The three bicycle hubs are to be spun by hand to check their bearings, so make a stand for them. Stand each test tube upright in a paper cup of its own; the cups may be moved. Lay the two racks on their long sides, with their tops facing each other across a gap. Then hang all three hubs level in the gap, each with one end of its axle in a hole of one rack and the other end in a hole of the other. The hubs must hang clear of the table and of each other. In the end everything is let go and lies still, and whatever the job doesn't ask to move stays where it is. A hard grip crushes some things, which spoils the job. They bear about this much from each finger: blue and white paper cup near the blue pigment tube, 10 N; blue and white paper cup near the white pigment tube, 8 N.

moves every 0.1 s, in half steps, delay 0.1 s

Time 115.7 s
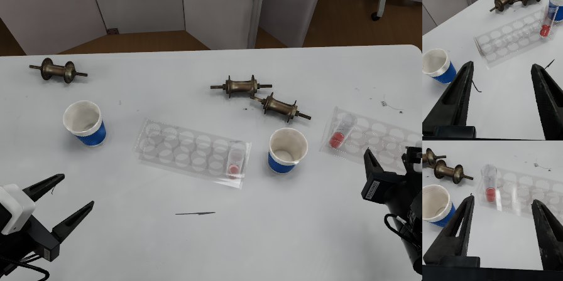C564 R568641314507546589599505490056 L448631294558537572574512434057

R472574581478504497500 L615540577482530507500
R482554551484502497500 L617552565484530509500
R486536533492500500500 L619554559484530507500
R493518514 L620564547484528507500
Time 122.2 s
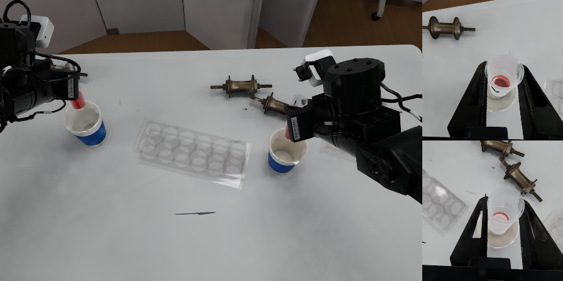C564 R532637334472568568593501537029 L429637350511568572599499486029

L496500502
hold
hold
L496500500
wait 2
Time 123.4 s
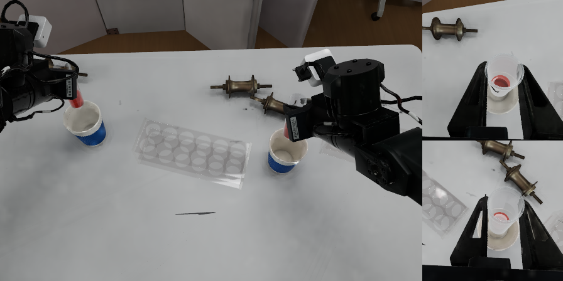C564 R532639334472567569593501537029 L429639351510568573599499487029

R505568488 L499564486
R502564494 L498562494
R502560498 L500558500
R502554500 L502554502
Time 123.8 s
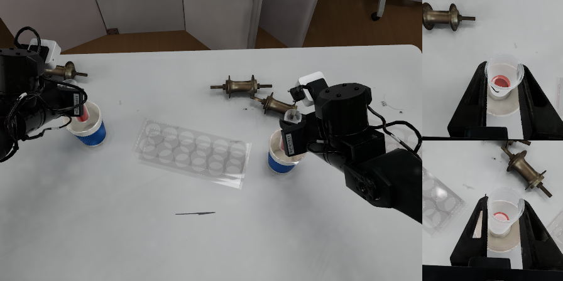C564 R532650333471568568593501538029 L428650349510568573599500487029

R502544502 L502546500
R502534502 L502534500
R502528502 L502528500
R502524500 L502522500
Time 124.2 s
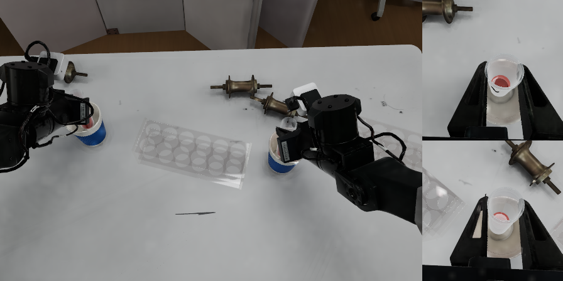C564 R532658333471568568593501538029 L428658350510568572599500487029

R502520500 L502520500
R502518500 L502518500
R502518500 L502518500
R502518500 L502518500
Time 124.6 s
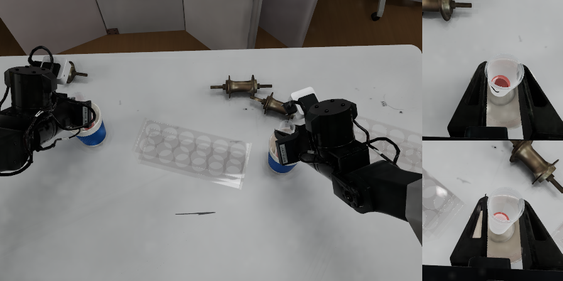C564 R532661333471568568593501538029 L428661350510568572599500487029

R502514500 L502514500
R502508500 L504510500
L504504500
hold
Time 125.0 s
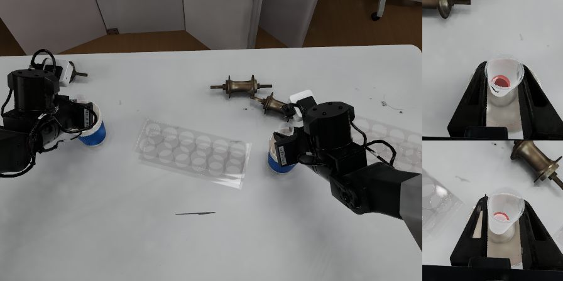C564 R532663334471568567593501538029 L428664350510569572599500487029

hold
hold
R502502500500502498520 L502500498500502498521
R502500500500502498520 L500500500500502498521
R500500500500500500516 L500500500500500500517
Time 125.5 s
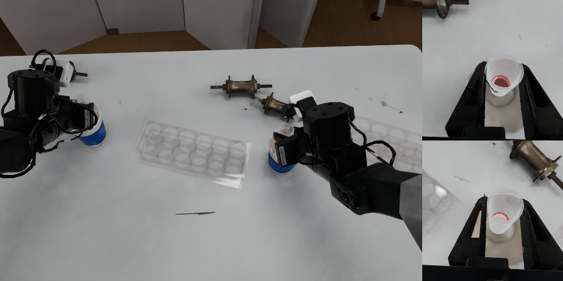C564 R532663334472568568593501537038 L429664350511568572599499486038

hold
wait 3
R502494494 L498494494
R502488490 L498488490
R509472480 L497472478
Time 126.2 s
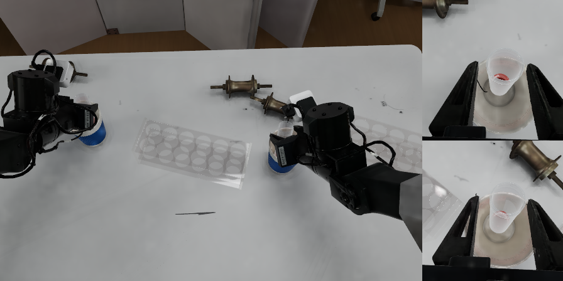C564 R532664333472569567593501537047 L429663350511568572599499486048

R513454471 L495458468
R522440467502514508500 L512446456502490492500
R530436467503526512500 L528440449501480484500
R539446472505542522500 L565452439501470470500
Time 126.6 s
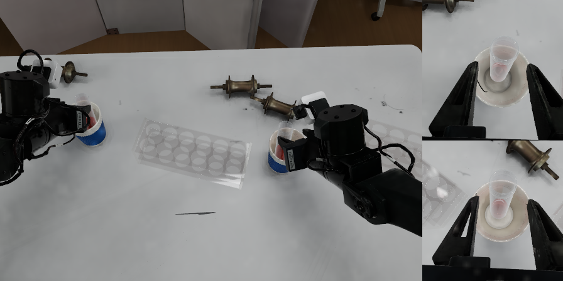C564 R535656328475568569595504531047 L428656343509568573600495492048

R545458476507554530500 L589462436504460458500
R551478482506564536500 L615482431504454448500
R551486486508570540500 L627492432507448442500
R553498486510572541500 L633504430509452438500
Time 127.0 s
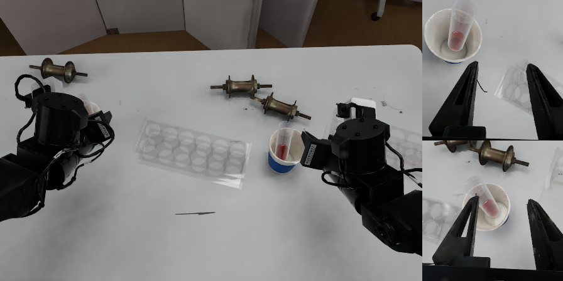C564 R546649324492562578596526489047 L445649332505563577588461526048

R553504486514570541500 L633512430511456436500
R553512486516568541500 L625532434513460437500
R555518486516568541500 L621550435513464437500
R557526487516570539500 L601562442510472446500
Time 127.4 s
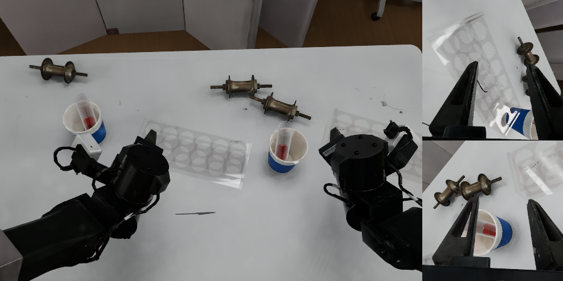C564 R557650322517554582565557450047 L468651320504553585544423546048

R557532487518570539500 L584564452508478456500
R557542487518568535500 L553550468505486472500
R561544487521570533500 L535536478503494484500
R557542489521560529500 L515516489502498492500
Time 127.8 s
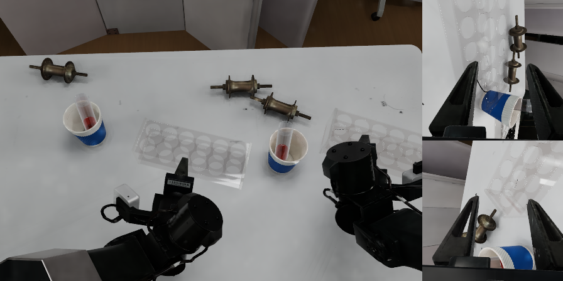C564 R569655320542550576515578440047 L482661312506547588514412546048

R548540490517552523500 L506504496
R534528494511536515500
R522520497506520506500
R512506501504510504500
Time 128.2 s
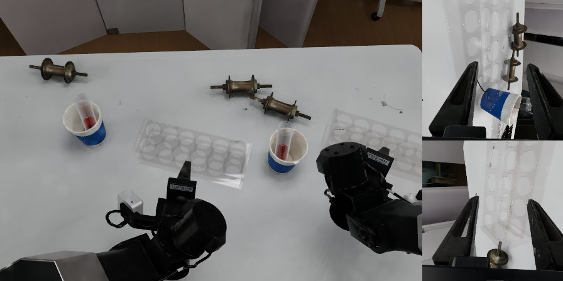C564 R577662318557550565485584449047 L483662311506546588511412546048

R506502500
hold
hold
hold
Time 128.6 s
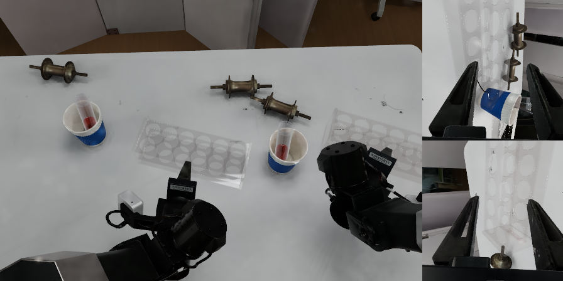C564 R578663318558550564482585450047 L484662311506546588511412545048

L499526514508498498488
L501552528516498497488
L497574530514498499492
L491558522508496502500
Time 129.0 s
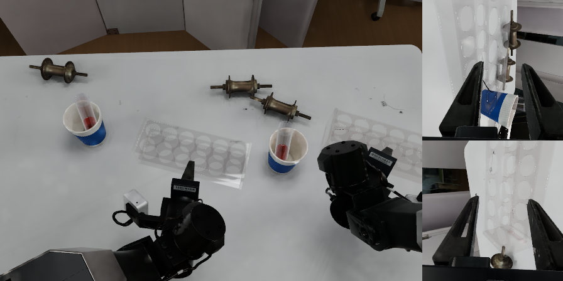C564 R578662318559550564482585450047 L485667314508539592509408538037

L493528528504498500500
L498506536504500498500
L496502538504498498500
L499504532
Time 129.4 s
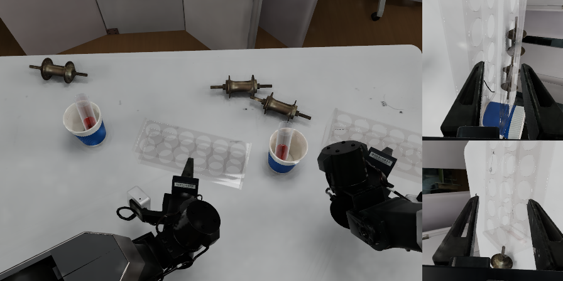C564 R578662318559550564482585450047 L484672319507535593509407534036

L501504524502500500500
L499502522504500498500
L499504520
L499506518
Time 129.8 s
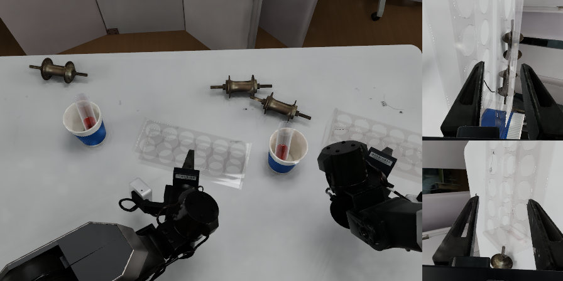C564 R578662318559550564482585450047 L485672323507533594508406532036

L499502520
L499500518502500500500
L497502512
L498504506
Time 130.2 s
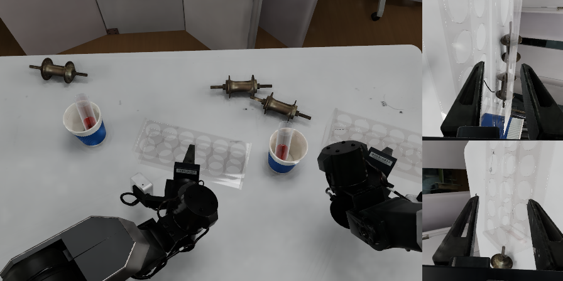C564 R578662318559550564482585450047 L485673326507532595508405531036

hold
hold
hold
hold
hold
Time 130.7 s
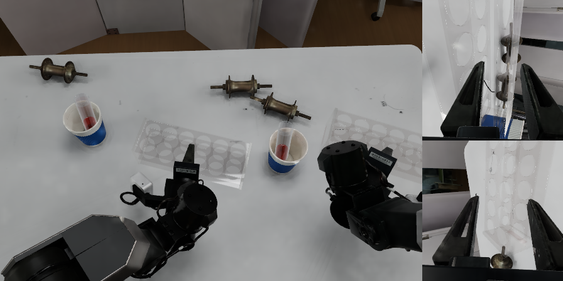C564 R578662318559550564482585450047 L485673327507532595508405531036

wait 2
L500498500500500500465
L500496500500500500465
L500492500500500500480
L498500496496500504494
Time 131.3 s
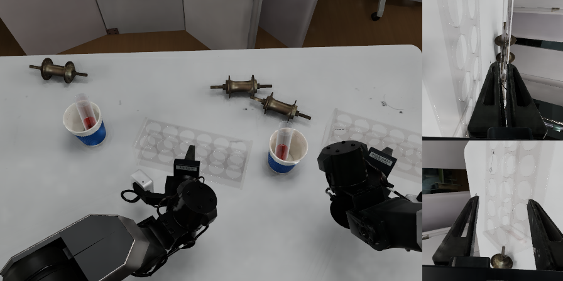C564 R578662318559550564482585450047 L485670328507529595506404529006

L496502496496500504500
L496492498
L496478498494502506500
L494464500492506508498
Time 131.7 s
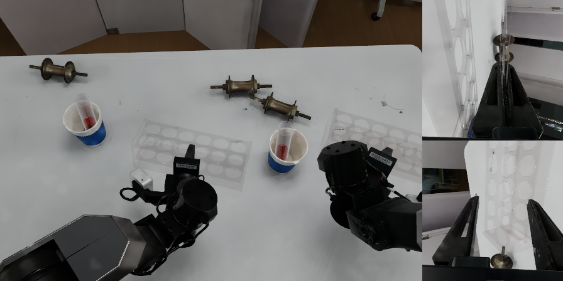C564 R578662318559550564482585450047 L485669327507532595507405531003

L490452498487514515498
L486442497483520521498
L480440491475528527498
L478442489471534531498
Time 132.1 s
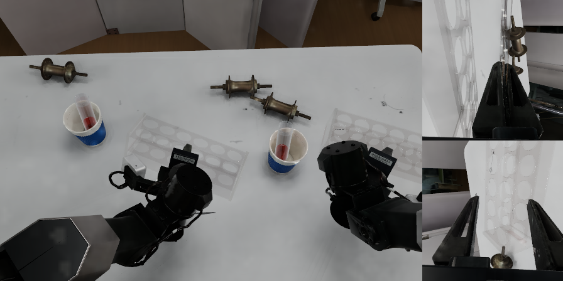C564 R578662318559550564482585450047 L483665326513547587528414543003

L474448489468538533498
L474456489468538535498
L472474489466540535498
L475488487466542535498
